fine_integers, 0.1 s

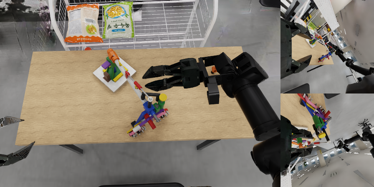R 458 -21 225, -6 98 -21, 38 22 90, 33. L 304 331 231, 49 -84 -23, -80 -34 -49, 68. Camera 157 10 846, 38 -2 -92, -3 -100 0
45811,-2068,22505,-3834,-22083,-17625,3250,30383,33056,23065,15869,-15781,17188,6846

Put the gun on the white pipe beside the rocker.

46082,-4732,23239,-4806,-21640,-18120,3306,30375,33063,23063,15865,-15797,17179,6855
